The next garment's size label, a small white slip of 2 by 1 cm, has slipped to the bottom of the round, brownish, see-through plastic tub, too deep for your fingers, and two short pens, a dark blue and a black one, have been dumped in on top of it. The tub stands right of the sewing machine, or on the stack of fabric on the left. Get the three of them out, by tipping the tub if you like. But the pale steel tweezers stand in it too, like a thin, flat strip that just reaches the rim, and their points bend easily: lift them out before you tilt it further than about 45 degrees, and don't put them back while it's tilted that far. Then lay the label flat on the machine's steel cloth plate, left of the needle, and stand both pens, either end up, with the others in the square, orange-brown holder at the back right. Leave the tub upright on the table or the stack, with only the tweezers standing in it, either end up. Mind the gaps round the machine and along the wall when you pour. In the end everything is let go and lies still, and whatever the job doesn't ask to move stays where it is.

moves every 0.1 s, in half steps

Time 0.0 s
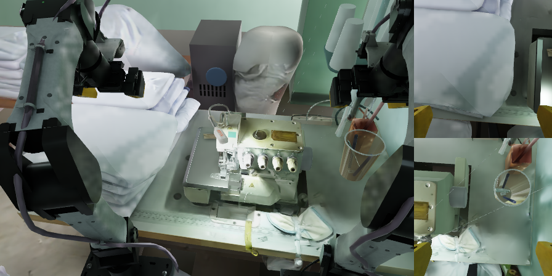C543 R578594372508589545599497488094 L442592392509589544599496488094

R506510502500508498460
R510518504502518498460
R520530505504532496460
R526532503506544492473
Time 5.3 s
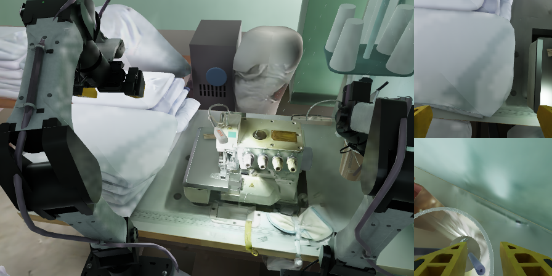C543 R608641384570568522530500405029 L442592392509589544599496488094

R504508498496498504500
R504508498496498504500
R504508498
R502506498
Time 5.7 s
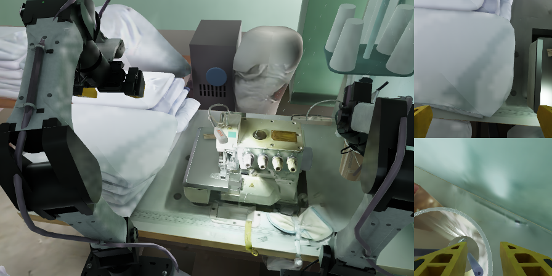C543 R609642383569569522530500405029 L442592392509589544599496488094

hold
hold
hold
hold
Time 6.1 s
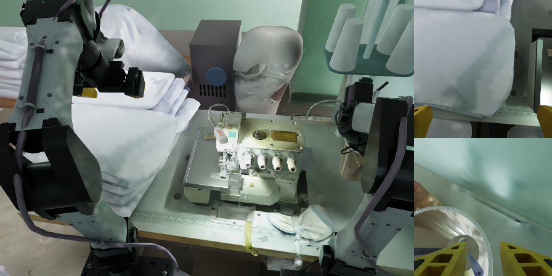C543 R609642383569569522531500405029 L442592392509589544599496488094

hold
R502500500500500500491
R500500500500500500491
R500500500500500500484
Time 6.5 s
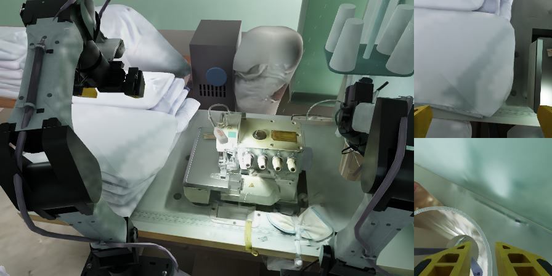C543 R609642383568569522531500405016 L442592392509589544599496488094

R500500500500500500486
R500498500500500500490
R500500500500500500495
hold
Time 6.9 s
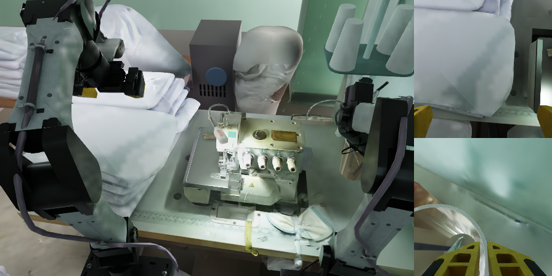C543 R609642383569569522531500405005 L442592392509589544599496488094

hold
hold
hold
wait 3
R500470500 L498506500504502498500
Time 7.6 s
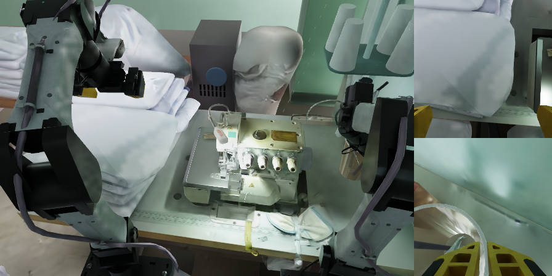C543 R609642383568570522531499405005 L442592392509589544599496488094

R500442498 L496512502508504494500
R500414500504498500496 L494514502514506491500
R502390508512496495496 L496508498518510491500
R507366516522496491496 L500506496520512489500
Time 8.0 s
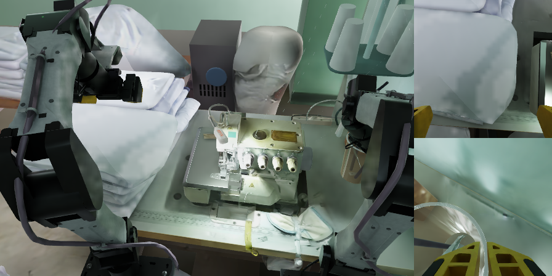C543 R608636380566573517533492406005 L440597393511587548599493488094

R509382520524496491496 L504502496516512491500
R507386512522496491497 L506504498514512491500
R502388502516494491497 L504504500518514491500
R500376500518490489497 L502508500520514489500
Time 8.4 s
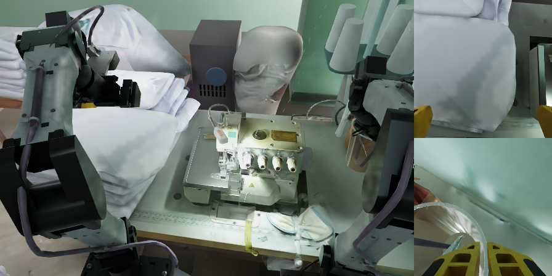C543 R607624379567572521535494407005 L439600393516583553598490485094

R504386506520492489497 L504502498516512491500
R504386502520492489497 L508500500516514491500
R502386498516492489497 L504502502518514491500
R500374494518490489497 L502506500520514491500
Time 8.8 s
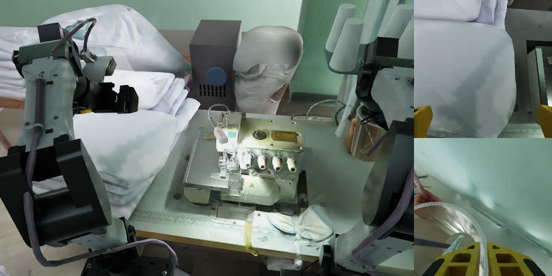C543 R607612378567570525540494408005 L438602393521579557597487482094

R500388498520492489497 L506502500518512493500
R498386496520492489497 L506500500518514493500
R496388492516490491497 L504500500520514493500
R494376492518488489497 L502506500522514493500
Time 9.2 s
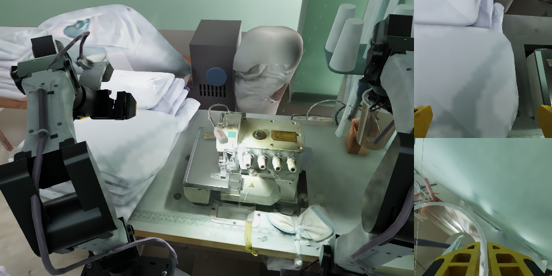C543 R607602377568568529543495410005 L437605393525575561597485478094

R496392494518490491497 L506500500518512493500
R484394491518486491497 L508500500518514493500
R474394489516480491497 L504500502522514493500
R464382490518474491497 L502506500522514493500
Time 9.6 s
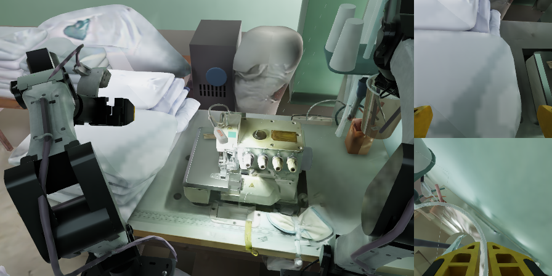C543 R605589375567566535550495414005 L435608394530569566595484474094

R470398493520478491497 L506498498518512495500
R454406496520472491497 L508500500520514495500
R440416495514464493497 L504502502526516495500
R440422497514464495497 L504504500522514495500
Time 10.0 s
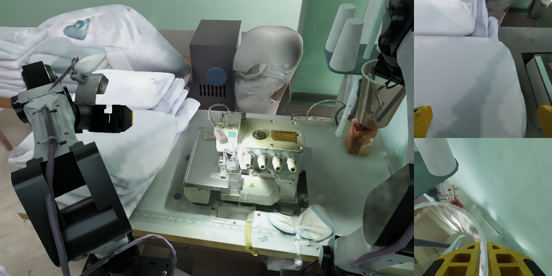C543 R600581374563564543560495420005 L434611394533563570594484470094

R432422495518460495497 L504506498524516495500
R418428496516454497497 L502506502530518495500
R432440495514464497497 L504502498524516495500
R428444497516462497497 L508504498524516495500
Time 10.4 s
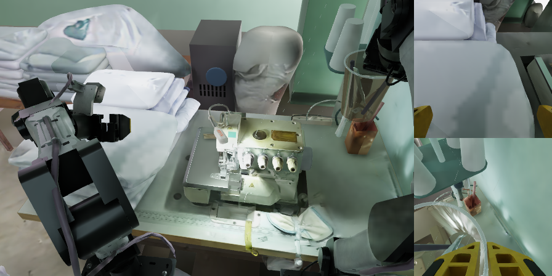C543 R589574374552563557576496435005 L433615394538555575592485464094

R420450498514458499497 L504504502530518497500
R436454495514466499497 L506504498524514497500
R432452495516462501497 L506506496524516497500
R420454494514458501497 L502508500528516499500
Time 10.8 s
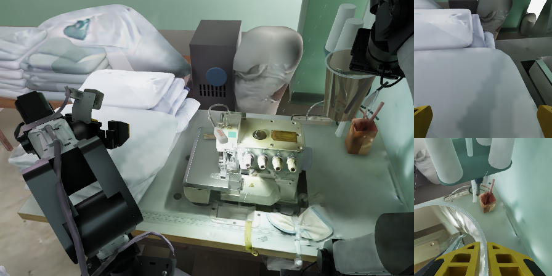C543 R578572374541563566587496450005 L431617395541545579591490459094

R432458493514464501497 L504504498522514497500
R430456493514462501497 L506510496520514495500
R422456493514458501497 L502510498526516497500
R434458493514466503497 L502510498520512497500
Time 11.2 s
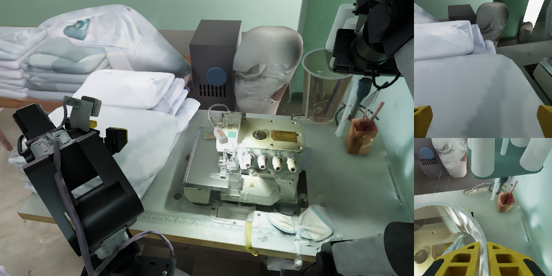C543 R567571375526563573595497469005 L430620395544537582589494455094

R429458489514464503497 L504514496520514495500
R421456489514458503497 L502512498526516497500
R435456489514466503497 L502510494518514495500
R431456489512462505497 L510504492508510492500
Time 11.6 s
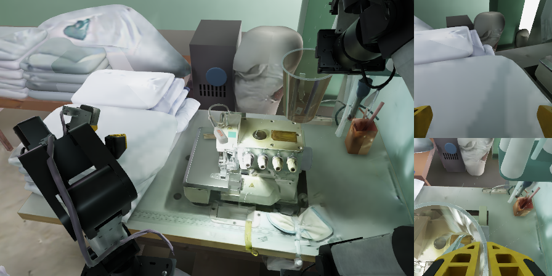C543 R557570375513563577599497486005 L429623396548529583587498451094

R421456489512458505497 L510492494508508498500
R434460491512464505497 L508492496508506498500
R426464493510462506497 L506492496506506498500
R418464496510456506497 L506492496504504498500
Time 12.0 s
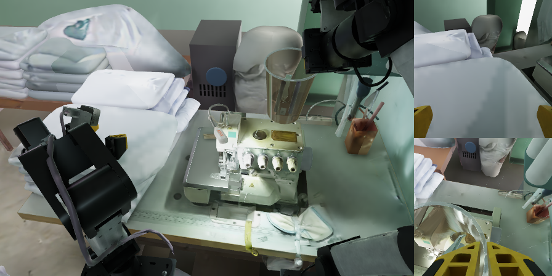C543 R547568375498562578600497504005 L430623395549527583586498449094

R432464495510464506497 L504494496
R428464495510462506497 L502496498
R418458496512458507497
R428460495512464507497
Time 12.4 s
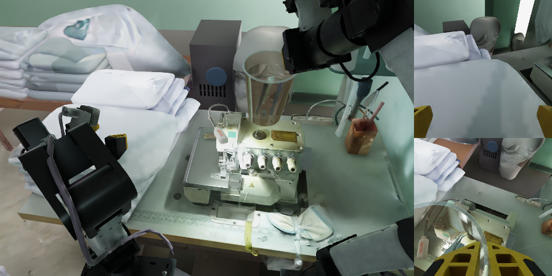C543 R538567375486563576598497520005 L430622395550526582586498448094

R422462495510462508497
R414462496510458508497
R420460496510462508497
R416464498510462510497
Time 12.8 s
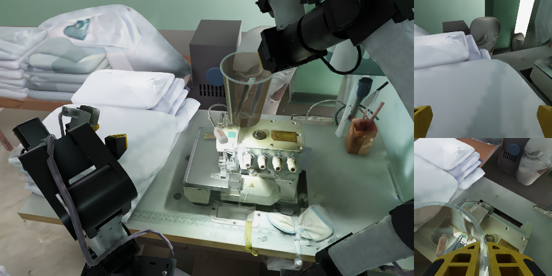C543 R526567376471564571592497540005 L430622395550526582586498448094

R410464498510460510497
R408464498510460510497
R404468500508462510497
R404468502508462510497
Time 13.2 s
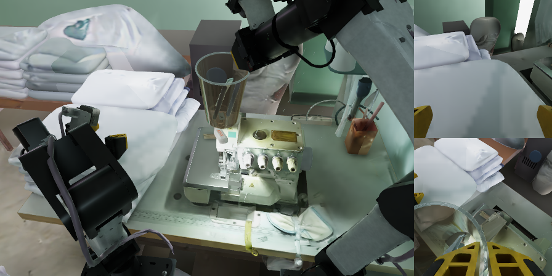C543 R512567378459564565583498555005 L430622395550526583586498448094

R400468502510462510497
R426466497510472510497
R426468497509472512497
R420466501509472512497
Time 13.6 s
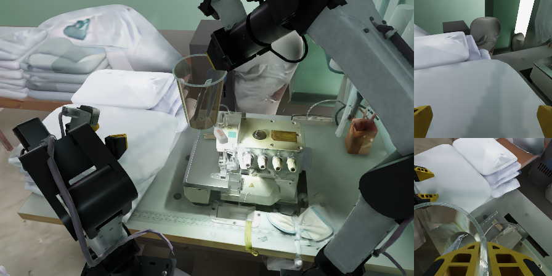C543 R501568381450564559575498566004 L430622395550526583586498448094

R406470506509468512497
R424474499506472510497
R428482505506474510497
R426482511508476510497
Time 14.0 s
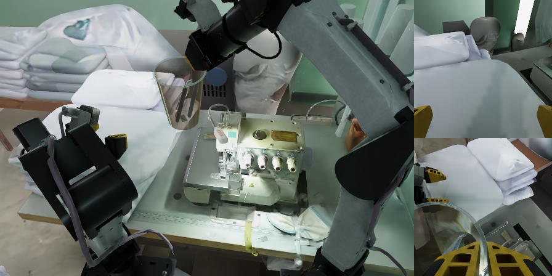C543 R490571385444564553567498574004 L430622395550526583586498448094

R415488516508474510497
R432490509506478510497
R441500515504482508497
R447500520504486508497
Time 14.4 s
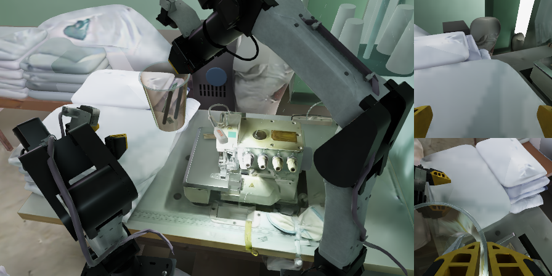C543 R481576390441565548562498579004 L430622395550526583586498448094

R441510531504486508497
R451504520504488508497
R457508524504490506497
R459508530504492508497
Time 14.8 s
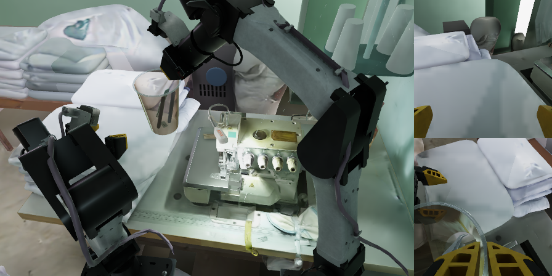C543 R475583396441567545559498580004 L430622395550526583586498448094

R456518540504494506497
R463512528502494506497
R465512532502496506497
R466508540506496508497
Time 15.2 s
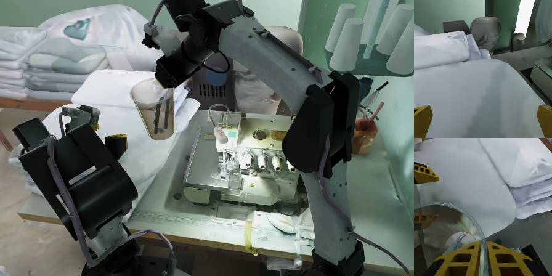C543 R470593402442570543559499581004 L430622395550526583586498449094

R462514550506496508497
R472510537504496506497
R470512539502498506497
R466508544504498508497
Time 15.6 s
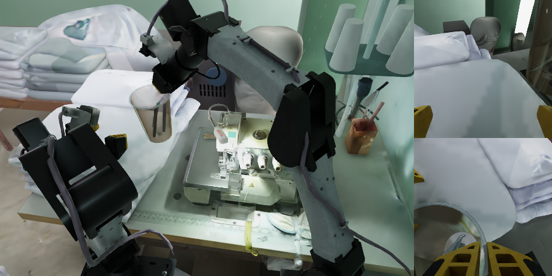C543 R466601409444572542559498581004 L430622395550526583586498449094

R464512548504498508497
R470510539504498506497
R473510531504496508497
R477500523506496510497
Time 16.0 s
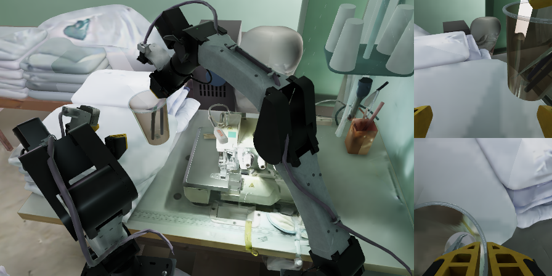C543 R463609415445573541559498581004 L430622395550526583586498449094

R479496519508498510497
R483504513504498508497
R486518507
R488520507
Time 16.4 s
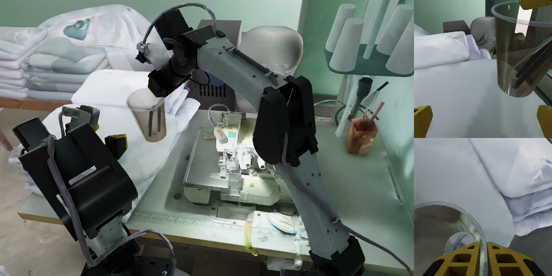C543 R461610417444570543559497581004 L430622395550526583586498449094

R486518507
R486516507
R488516507
R488516507
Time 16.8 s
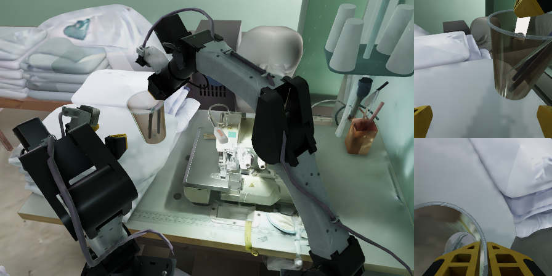C543 R460612418444570543559497581004 L430622395550526583586498449094

R490512504
R492506502
R492504500
R492504500
R492504500
R492504500
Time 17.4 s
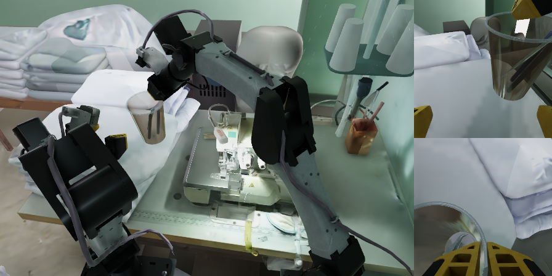C543 R460613419443570544559497581004 L430622395550526583586498449094

R494504500
R496504498
R498504498
R498504498
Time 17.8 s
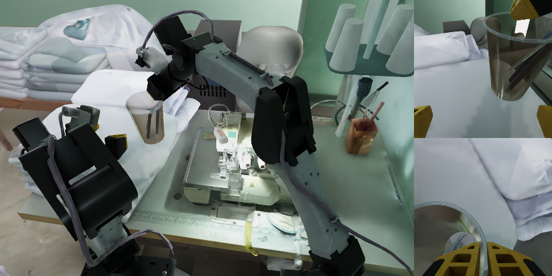C543 R459613419442569543558498581004 L430622395550526583586498449094

R498504498
R498504498
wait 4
R500502498498500498524 L506500494
R500502498498500498524 L511502487
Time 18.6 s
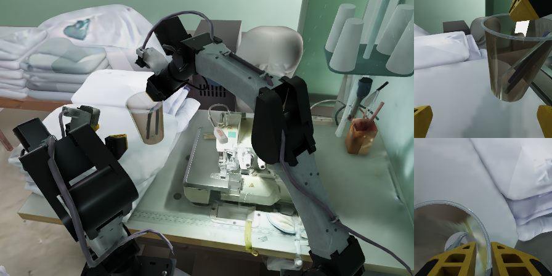C543 R459614419442570542558499581019 L431622395550526583586499449094

R500500500500500498515 L523504477
R498488502 L529506471
R504462498 L535506472498502500500
R508442496 L535506476
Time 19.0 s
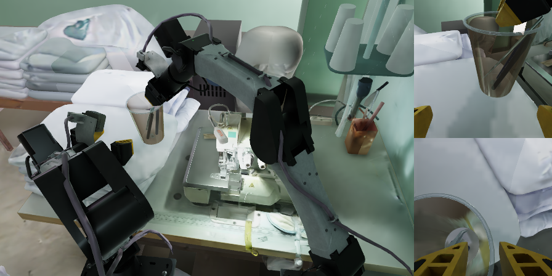C543 R460616418443572541558499582027 L435623390550526583586498449094

R507426478506510506500 L540508488
R506424462510520510500 L544510498
R510438464508520508500 L530510503
R510426450510526508500 L521510513496498494500
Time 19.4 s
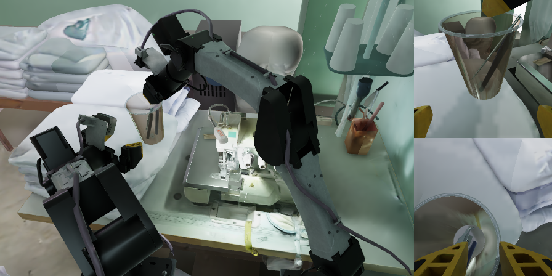C543 R460610414445571544562500578027 L441623389551525582585502447094

R510424452512528509500 L517508521496496494500
R514436451510532508500 L519510523494498494500
R515448467510526506500 L511512516492496492500
R519454475508524506500 L507512516492496492500
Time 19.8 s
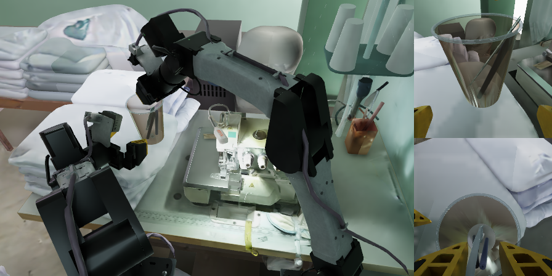C543 R459605407447568551570500572027 L443623391551525583585502447094

R521458479508522506500 L507510516494496494500
R519458477508520506500 L509510516496498496500
R515452475510518506500 L509510514496498496500
R515450477510518506500 L509510512494498496500
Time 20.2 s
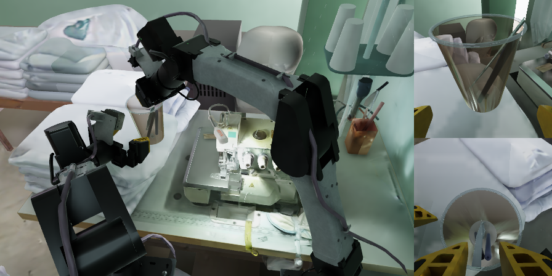C543 R459605404451568555575500567027 L444624393550525583585501448094

R515450479510516506500 L509510512494498496500
R515454479510516506500 L507508512
R515456481510516506500 L507508512
R515458485508512506500 L504508508
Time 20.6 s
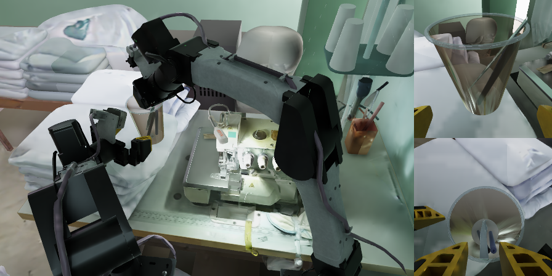C543 R459604402453567558577500563027 L445624394550525583586500448094

R516460491508510506500 L504508506
R518460493508508504500 L502506504
R516462493508506504500 L504506504
R516460493508506504500 L504506504
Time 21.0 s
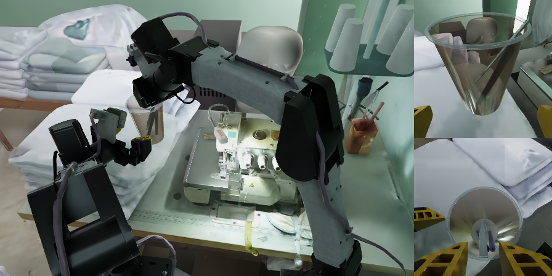C543 R460602401454566560579500561027 L445624395550526583586500449094

R512466493508504504500 L504506504
R508480496504502502500 L502504504
R502496498
R500508500
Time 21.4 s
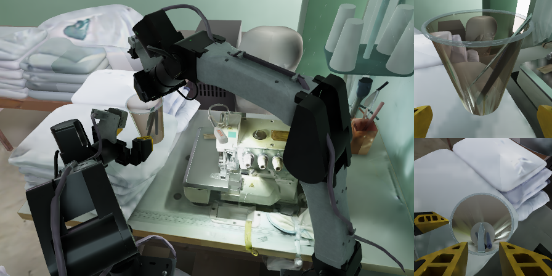C543 R461597401454563563580499560027 L446625395550526583586499449094

R498510500
R498510500
R498508500
R498508500
R498508500
R498506502
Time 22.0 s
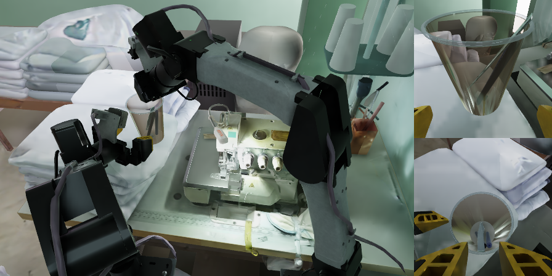C543 R461598400454563562580499560027 L446625395550526583586499449094

R498506502
R496506502
R496506502
R496506502
R496504502
R496504502
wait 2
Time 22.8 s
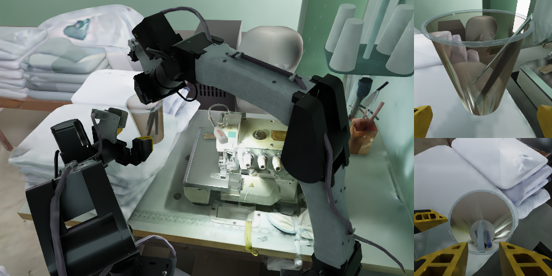C543 R461599401455564562580499560027 L446625395550526583586499449094

R500494500
R500494500
R498504498506500506500
R496514498512500509500
R502534492510500508500
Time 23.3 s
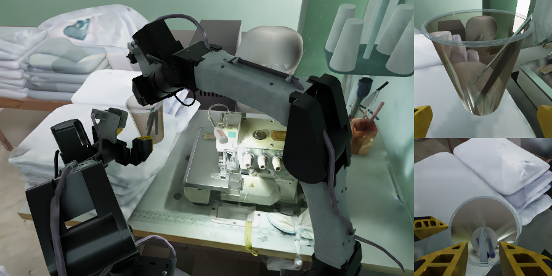C543 R459602402452560564580500560027 L446625395550526583586499449094

R509530488510502506500
R514512489510502506500
R516500491510502506500
R516494493510502506500
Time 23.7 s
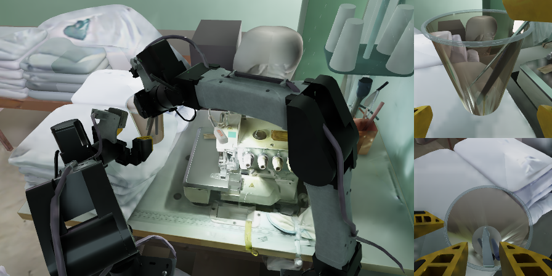C543 R458609402450557565580501560027 L446625395550526583586499449094

R516492493510504504500
R516494493510504504500
R514494493510504504500
R516494493508502504500
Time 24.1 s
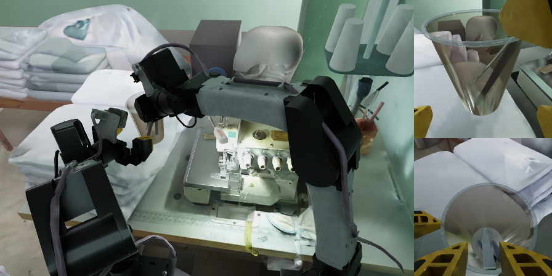C543 R458611402449554567580501560027 L446625395550526583586499449094

R516490493508502502500
R518488491506502500500
R516488491
R516488493
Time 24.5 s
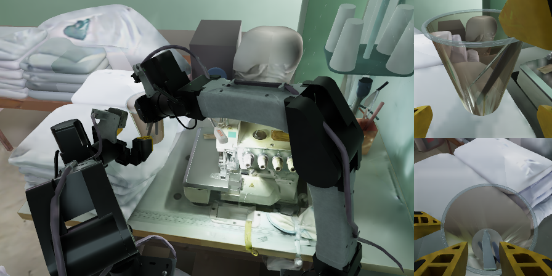C543 R458611402449553568580501560027 L446625395550526583586499449094

R516488493
R516488493
R514488495
R508490498
